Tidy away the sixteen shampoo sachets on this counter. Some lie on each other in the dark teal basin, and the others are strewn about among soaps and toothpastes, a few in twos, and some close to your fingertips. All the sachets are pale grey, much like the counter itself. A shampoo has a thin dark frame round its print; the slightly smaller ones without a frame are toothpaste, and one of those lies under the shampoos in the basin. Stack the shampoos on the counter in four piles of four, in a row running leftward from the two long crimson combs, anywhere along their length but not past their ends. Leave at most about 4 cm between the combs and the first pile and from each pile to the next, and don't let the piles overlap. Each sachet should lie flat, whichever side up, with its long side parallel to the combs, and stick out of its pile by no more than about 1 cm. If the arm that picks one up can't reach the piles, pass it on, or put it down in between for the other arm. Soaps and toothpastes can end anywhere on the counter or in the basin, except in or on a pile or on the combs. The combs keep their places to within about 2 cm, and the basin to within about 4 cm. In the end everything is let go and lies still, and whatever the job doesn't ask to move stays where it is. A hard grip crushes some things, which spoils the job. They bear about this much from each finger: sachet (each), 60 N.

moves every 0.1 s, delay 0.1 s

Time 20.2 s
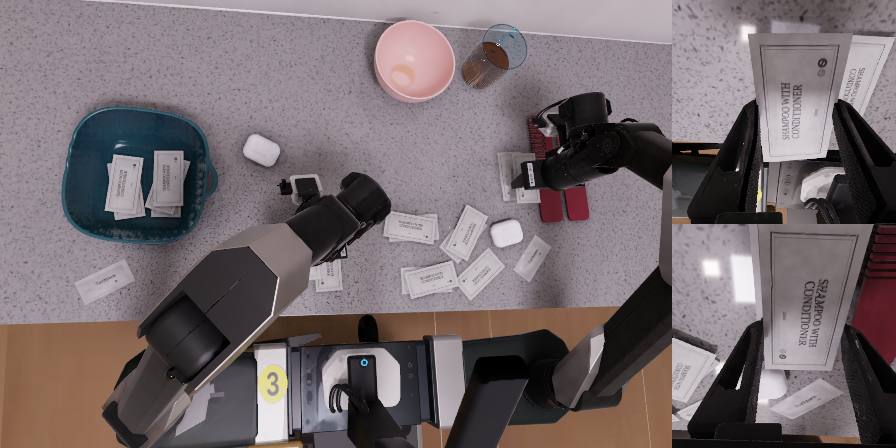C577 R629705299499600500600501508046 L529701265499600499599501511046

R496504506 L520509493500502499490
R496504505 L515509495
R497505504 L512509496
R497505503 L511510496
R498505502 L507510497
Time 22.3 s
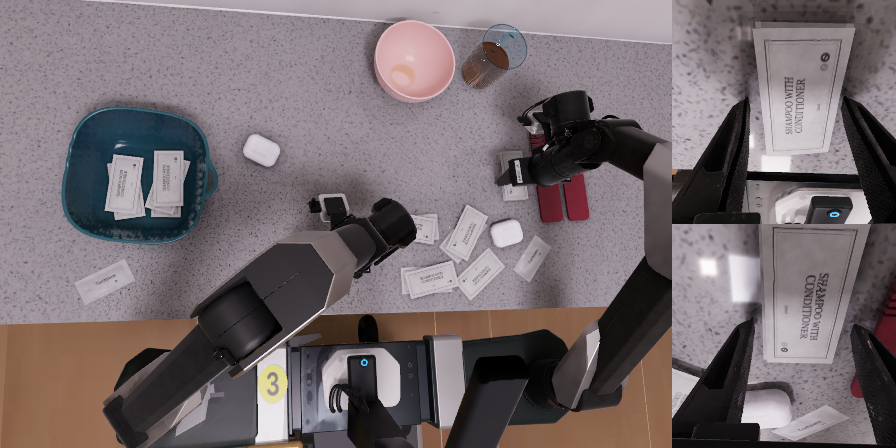C577 R627710300500600499600500510059 L537709261499600499600501509059

R496484498 L483475512
R492486494501505500500 L475478515
R489489491501507500500 L472482516500500499500
R487493487500507500500 L470485517
R487495486500507500500 L470486516
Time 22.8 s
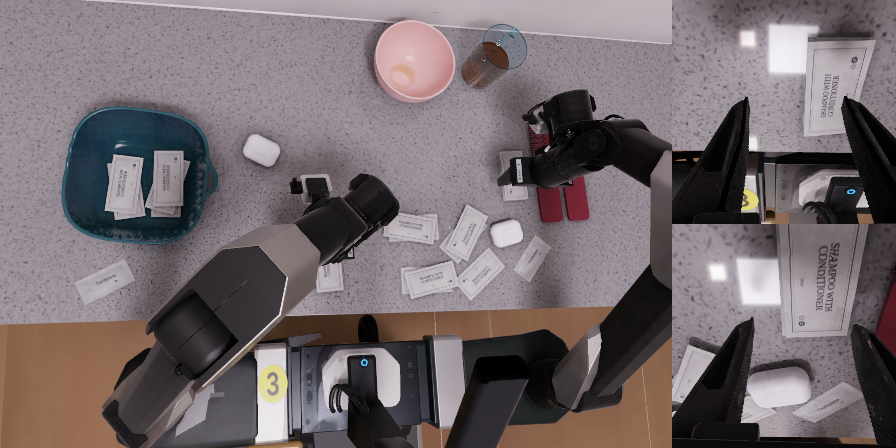C577 R623705297500600499600500499059 L526699268501600501600499507059

R487497486500507500500 L470486515
R487498487500507500500 L470486515500500499500
R486499487500507500505 L470486516
R486499486500507500505 L470486516
R486499486501507500500 L470487516
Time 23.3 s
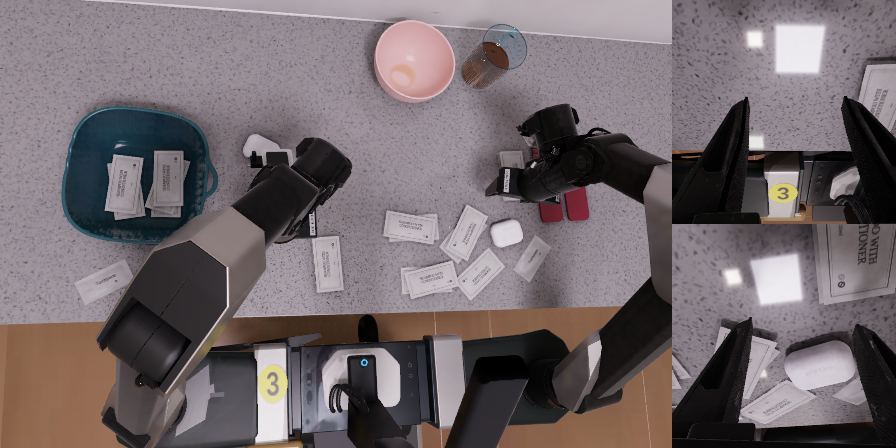C577 R617705291500600499599500484063 L511694275500600500600500506059

R487499486501507499500 L470487518
R487499486500507500500 L469489518501500499500
R486499487500507500500 L469491518
R487499487500507500500 L469493517
R486499486500506500500 L469495517
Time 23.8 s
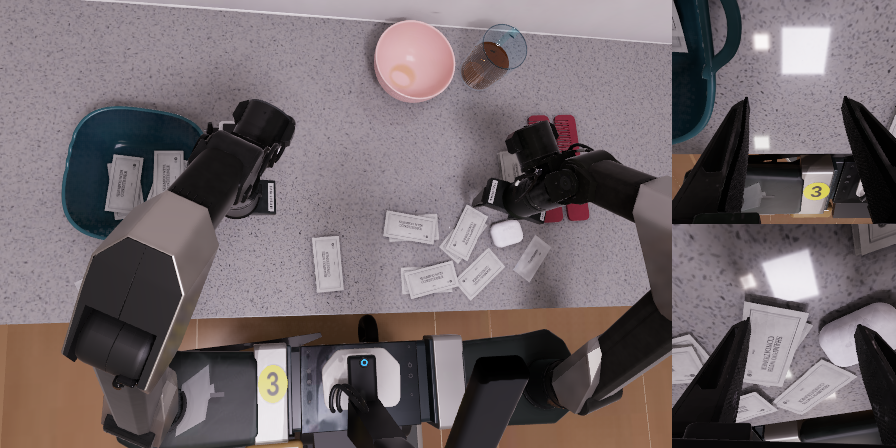C577 R610705284500600499595500469063 L496689283501600500600499504059

R487500487500507500500 L468497517
R487501487501506500500 L468499517500499499500
R489503488501506500500 L468503517
R490503489500505500500 L468506517
R492504491500504500500 L471513515500499499500
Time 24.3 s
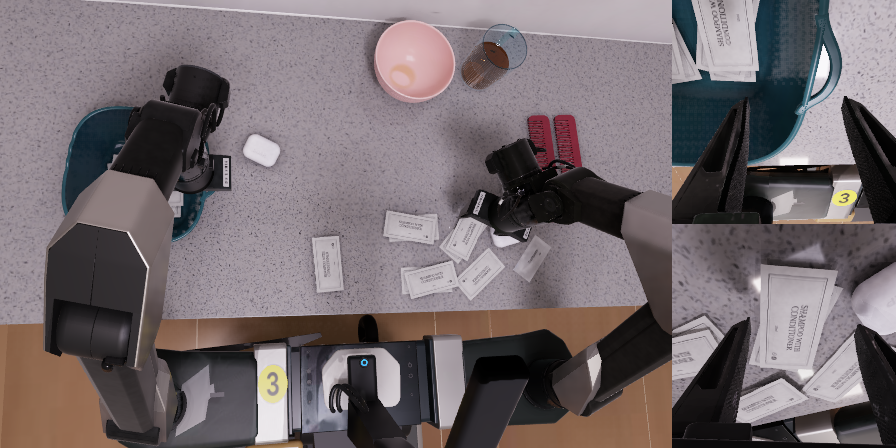C577 R604706279500600500590500457063 L481690291502600501600498504059

R493506493500504500500 L473519514
R495507494 L479525510
R497507496500501499500 L484526506
R499506497 L491519502498501499500
R500506498 L494516502
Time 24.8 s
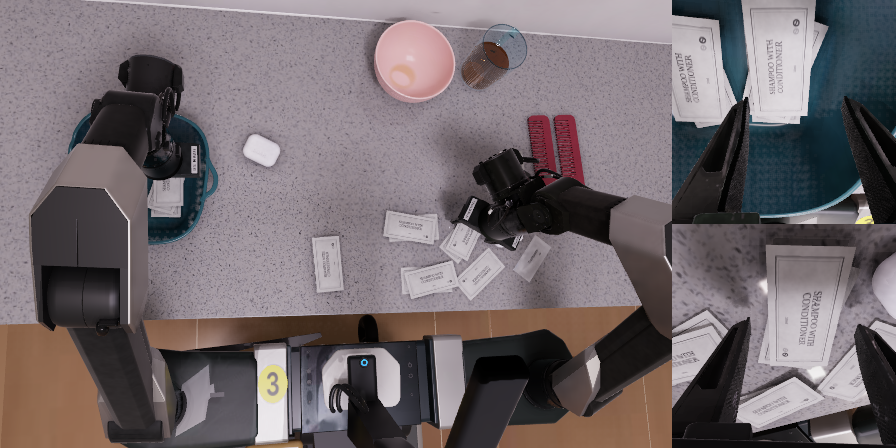C577 R602708277500600500588500453063 L472699296503600501600497504059

R500506499499501500500 L496515502
R500505499 L496515500
R501505499 L497513499
R501504499 L499510499
R501504499 L499509500
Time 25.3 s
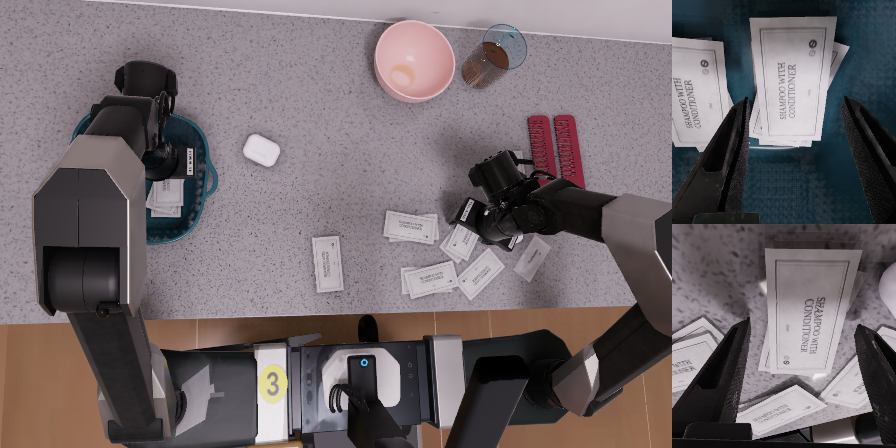C577 R602710277500600500588500453063 L471705297503600501600497504059

R501503499 L499507500
R501504499 L499508499
R501504499 L500508499
R501504499 L500507499
R501502499 L500504499
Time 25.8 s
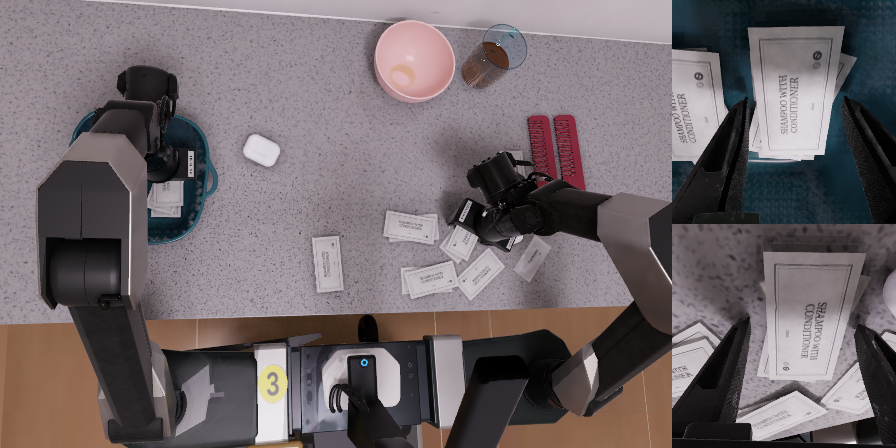C577 R602712276500600500588500453063 L471708297503600501600497504059

L500502499
hold
hold
R501501500500500500473 L500503499
R501502500500500500473 L500505500
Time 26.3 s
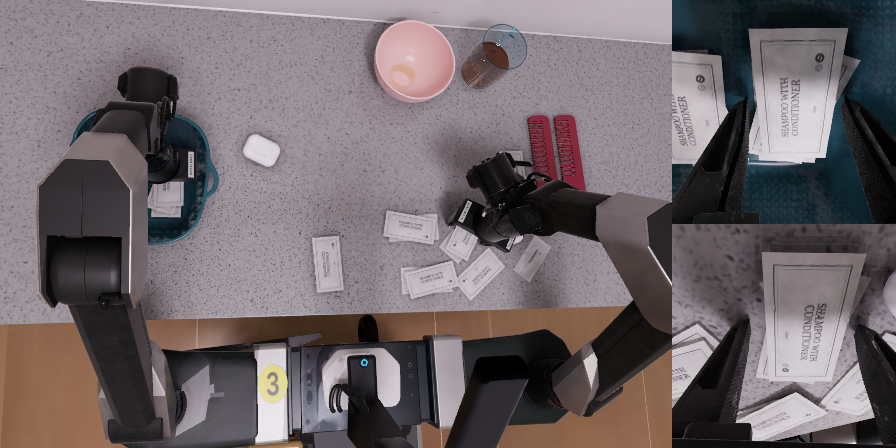C577 R602712276500600500588500453052 L471709297503600501600497504059

R500501500500500500485 L500504500500500500478
R500501500500500500492 L500502499500500500478
R500501500500500500492 L500500499500500500486
R500501500500500500491 L500501499500500500491
L500501499500500500492
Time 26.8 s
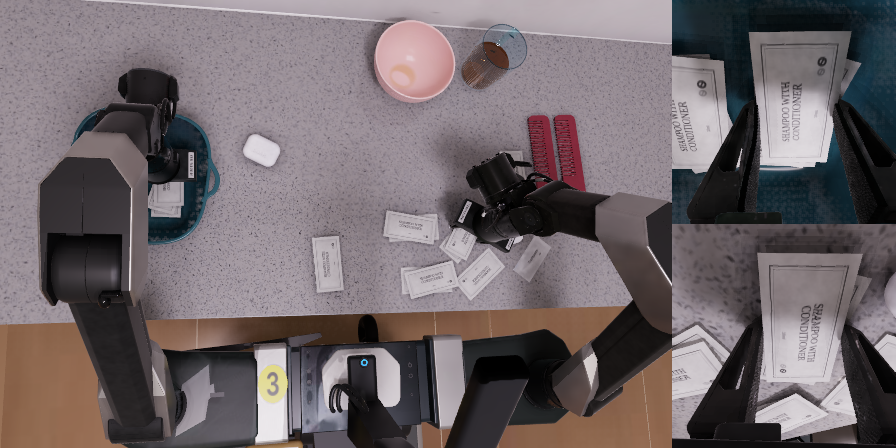C577 R602712276500600500588500453046 L471710297503600501600497504046

L500500499499500500492
hold
R500496500 L500491500
R500492500 L501482500
R502487502500499500490 L505470500
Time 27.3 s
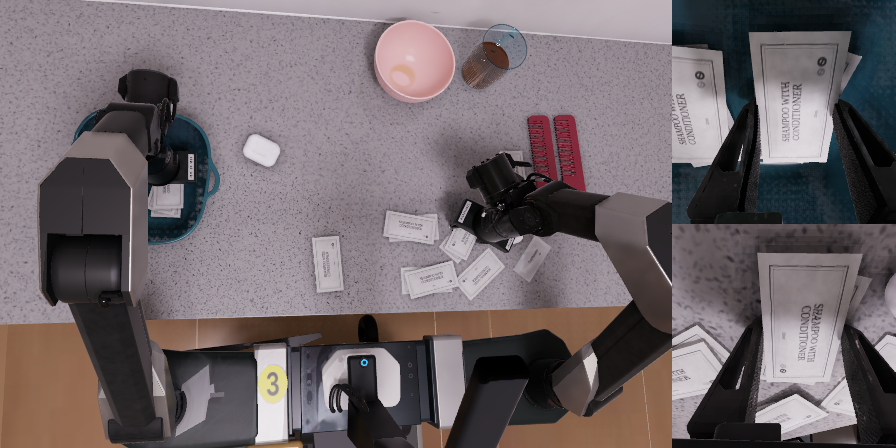C577 R602712276501600499588499453046 L471708295503600498600497504046

R502484504 L509461500
R501485506501498501490 L511464499503500501490
R506487510501495501490 L516469497503500501490
R510488513501493500490 L521470493
R513489516501493500490 L527476489
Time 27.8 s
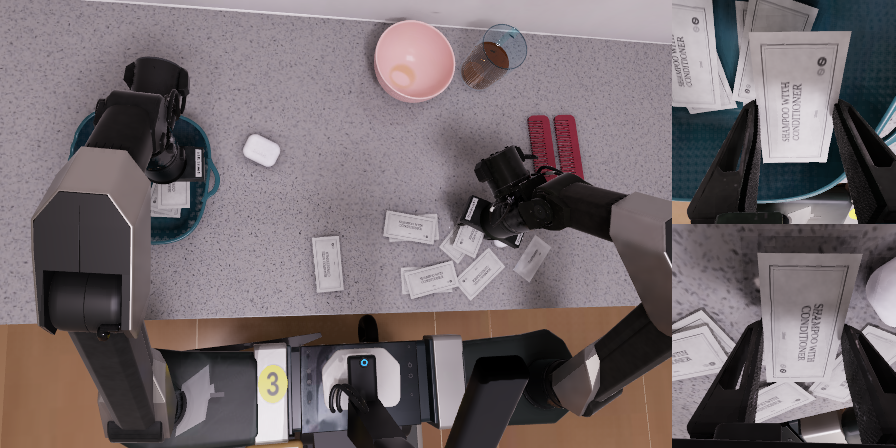C577 R604707278501600499592499460046 L477694292503600498600497505046

R513492517501493500490 L530481488
R514494517501493501490 L533489485501500500490
R514496516500493501490 L533495483
R515497516500493500490 L533498483
R515497517500493500490 L533499483
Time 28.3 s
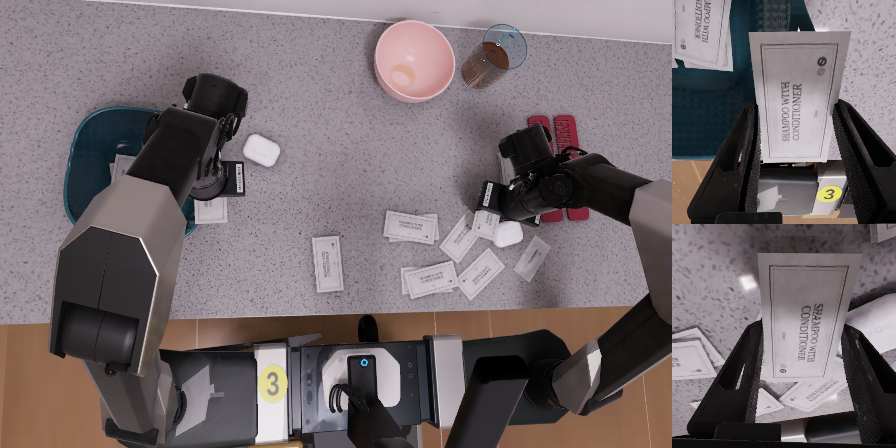C577 R611704286500600500597500474046 L492689285503600499600497507046

R514497517500493500490 L534501484501501501490
R514498517500493500490 L534503483
R514498516500493500490 L533506483
R515498516500493500490 L532509483
R515498516501493500490 L532511484
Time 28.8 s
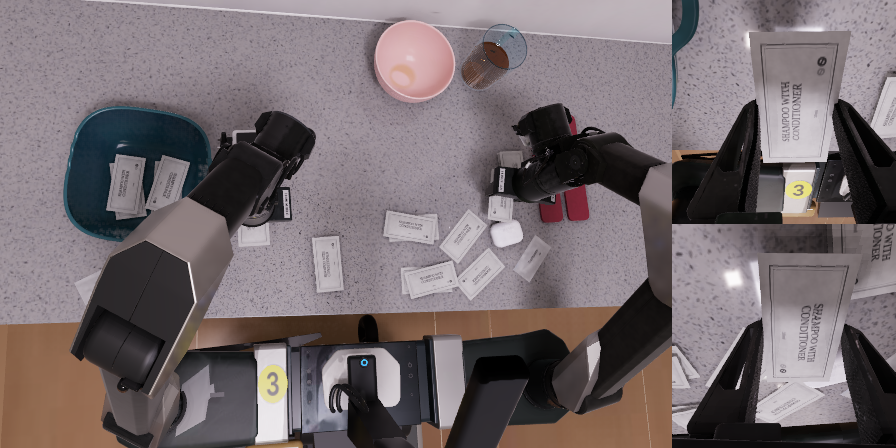C577 R617704294500600500599500489046 L508692277502600500600498508046

R515498517501493500490 L532512484500501501490
R514498515500493500490 L531512484
R513499515500494500490 L532512483
R512501513500495500490 L532512483
R511502512500495500490 L532512484501501501490
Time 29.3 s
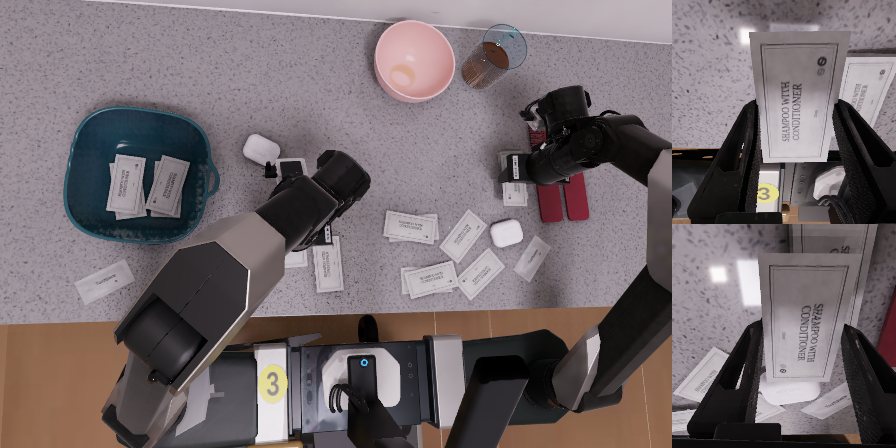C577 R624704301501600500600499502046 L523698269502600500600498508046

R508503509500495500490 L530512485
R506504507500497500490 L528512486
R504502504 L520507492
R503503503500499501490 L515507494
R502503503 L513507496
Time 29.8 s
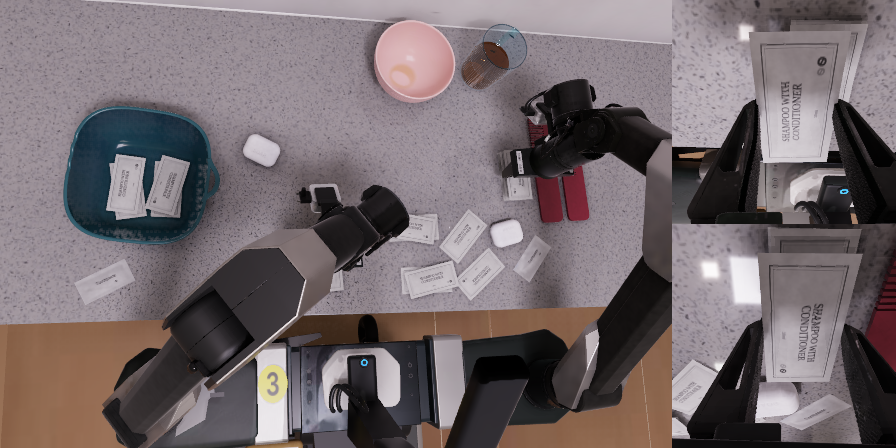C577 R626706303500600499600500507046 L533704263500600499600500508046

R501503503501499500490 L513508495501500500490
R501503502 L509508497
R501502501 L506507499
R500503500 L504506500
R500502500 L503505500
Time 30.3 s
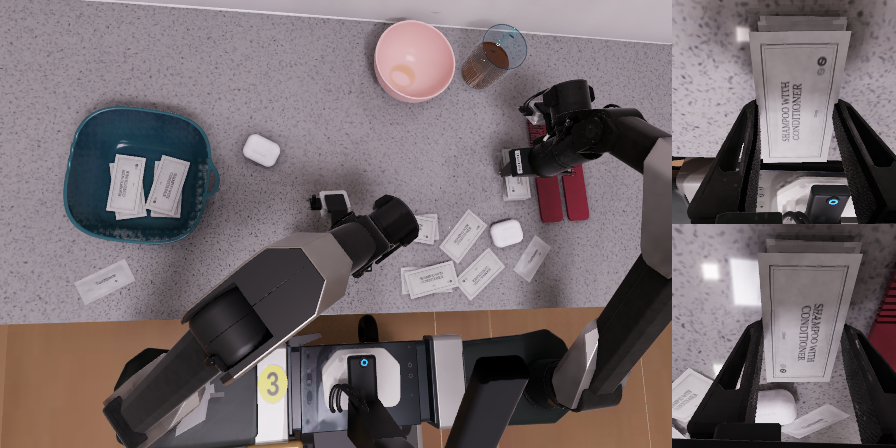C577 R626708304500600500600500508046 L537708262500600500600500508046

R500502500 L502506500
R501502500 L501506500
R501502500 L501506500
L501503500
hold
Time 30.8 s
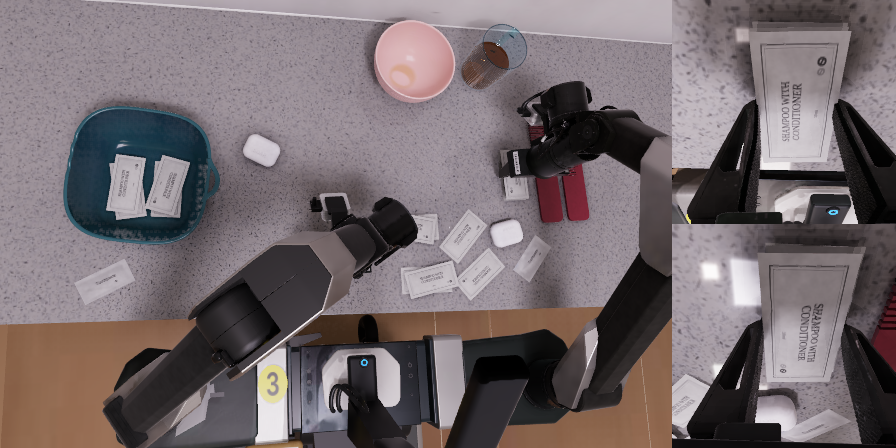C577 R626710304500600500600500508046 L538711262500600500600500508046

hold
hold
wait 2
R500499500500499500514 L500498501500499499514
R500498500500499500514 L500498501500499499514
R500495500500500500510 L498489501500500500510
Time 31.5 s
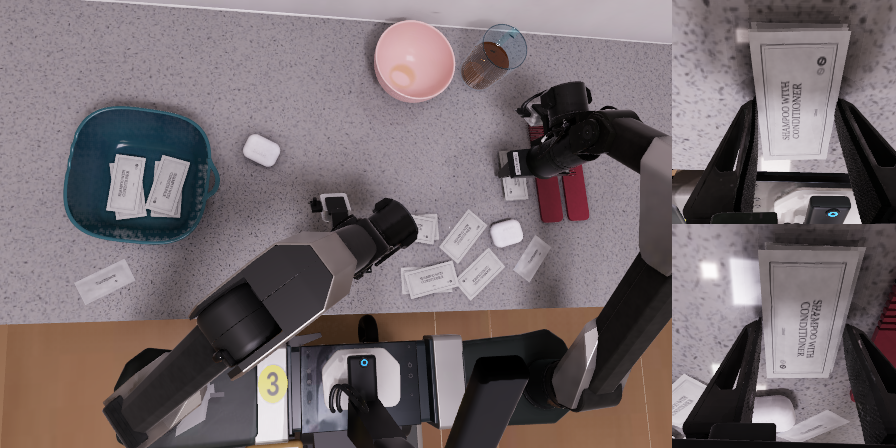C577 R626710304500600500600500509058 L538710262500600500600500509057

R500492500 L496481501
R498487499500502500500 L488476506
R496484497500504500500 L480475511501501499500
R491486493501507500500 L471480513500501500500
R488490490501509500500 L468483513500501500500
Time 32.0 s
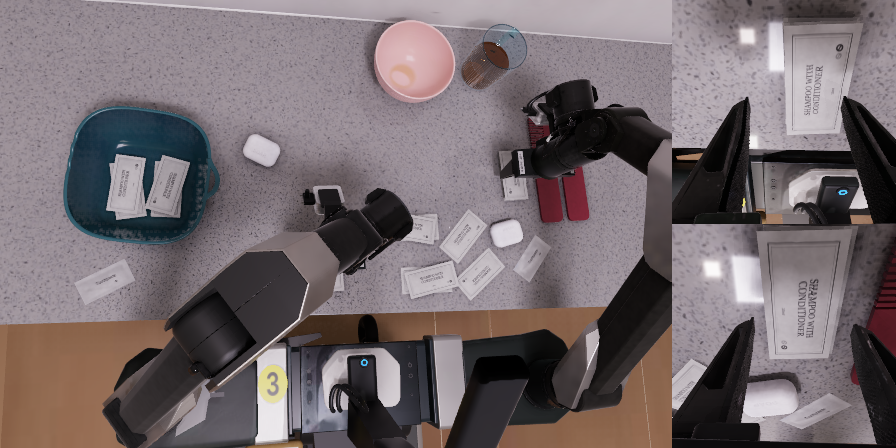C577 R626705302500600499600500502059 L531701264500600501600500506058

R485494486500508500500 L466486513
R486497486500508500500 L466487512500500500500
R486498485501508500500 L466487512500501500500
R486499485501508500500 L466487511
R485499485500508500500 L466487512499500500500
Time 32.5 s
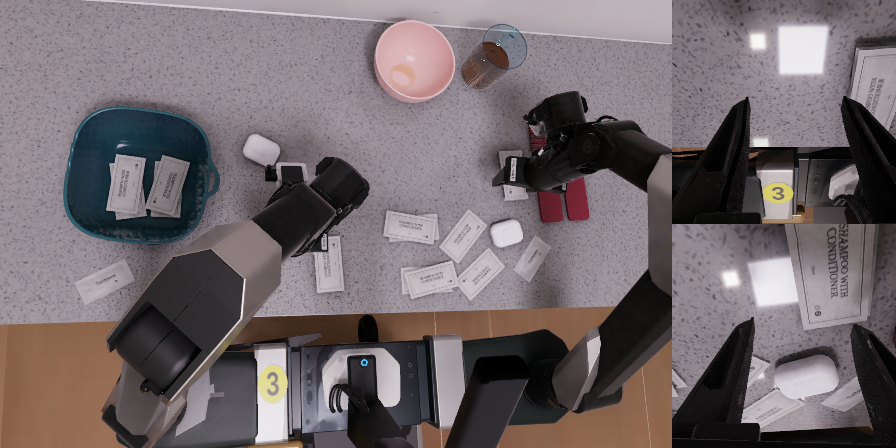C577 R620704295500600499599500484059 L515695271499600501600501502058

R485500486500509500500 L466487512
R485500485501509500500 L466488513500500500500
R486500485501508500500 L466489513
R486499485500508500505 L466490513500500500500
R486500485500508500505 L466492513
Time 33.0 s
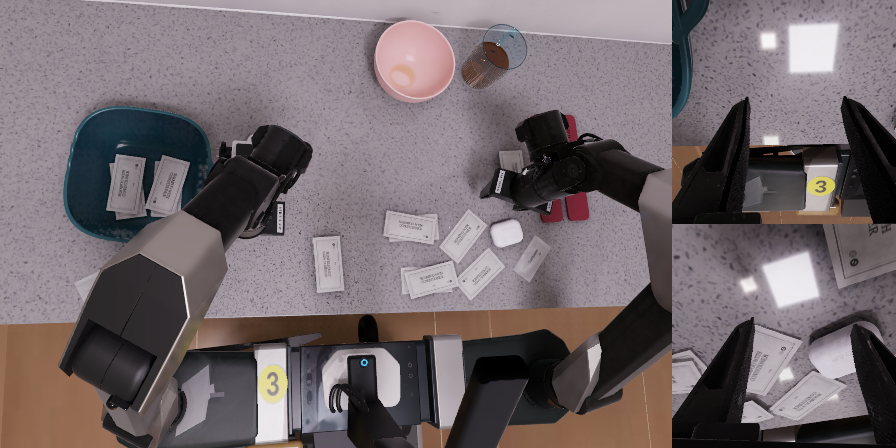C577 R614704288500600499594500467061 L499690276498600500600502499058

R485500485500508500500 L466495514500500500500
R486500485500508500500 L465496514
R486500486501508500500 L465498513501500500500
R486500485501508500500 L464500513
R486501485500508500500 L465503513500500500500
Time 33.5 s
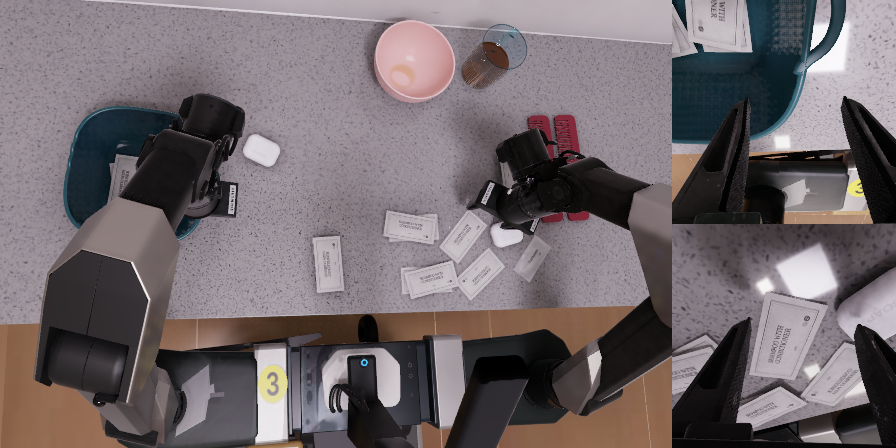C577 R607704281500600500587500451063 L482689282497600500600503495058

R486502485500508500500 L465505513
R488504487500507500500 L467511513500500500500
R489505488500506500500 L467513512
R491507491500505500500 L468517511500500500500
R492508492500504500500 L469519510
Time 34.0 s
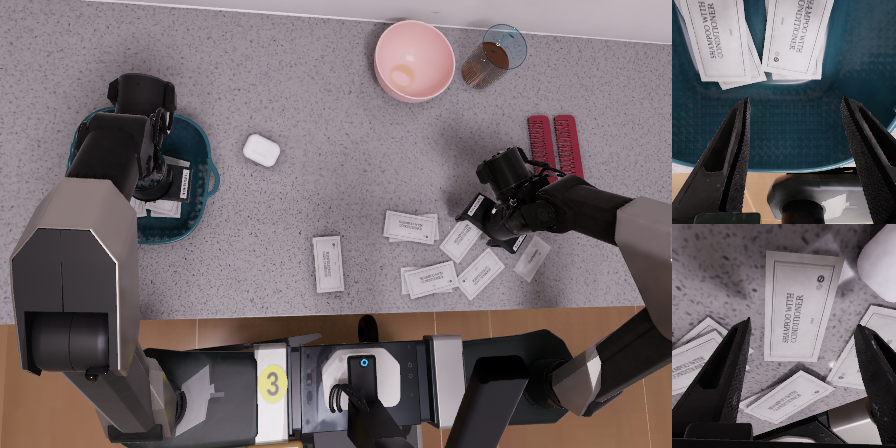C577 R602706276500600500579500439063 L467693288497600501600503493058

R495509494 L472521509499500500500
R497509495500501500500 L475520508499501500500
R498506497 L483515505
R498506498 L488513503
R499506499 L491513503
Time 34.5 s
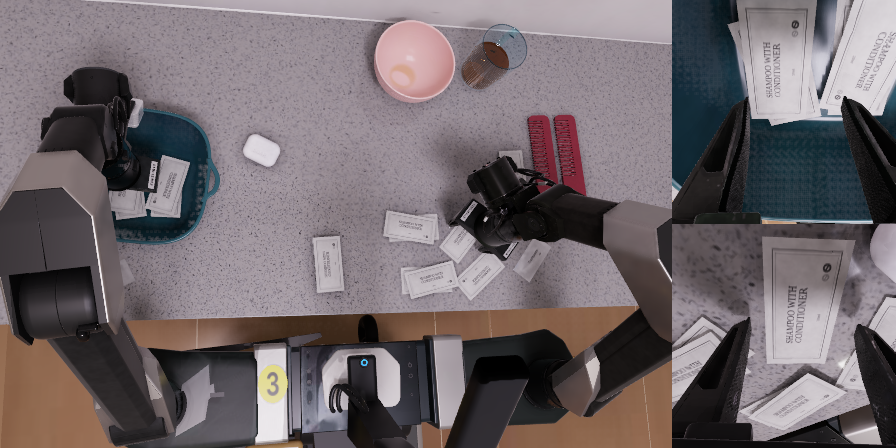C577 R601709274500600500577501437063 L457701292496600502600504491058

R499506498 L491514501
R499505499 L494513499
R499504499 L497510499
R499504499 L498509499
R500504499 L498508499499501499500
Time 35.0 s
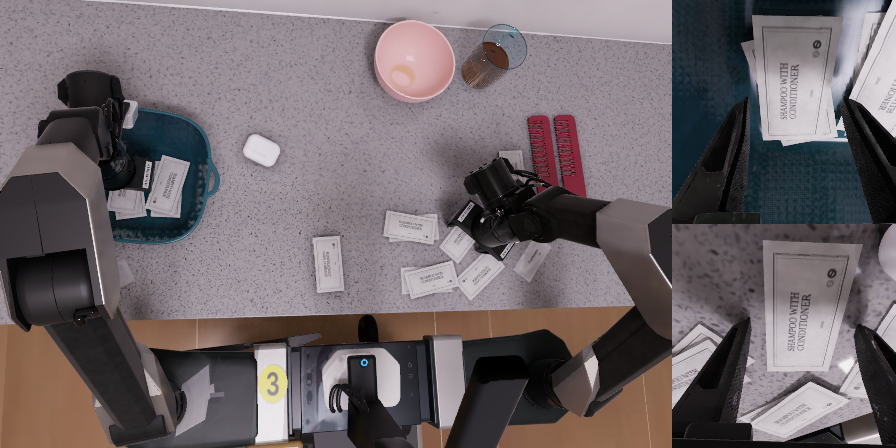C577 R601711274500600500577500437063 L455706293496600501600504491058

R499504499 L498508499
R500504499 L499508499
R500504499 L499508498
R500503499 L499505498
L499502498
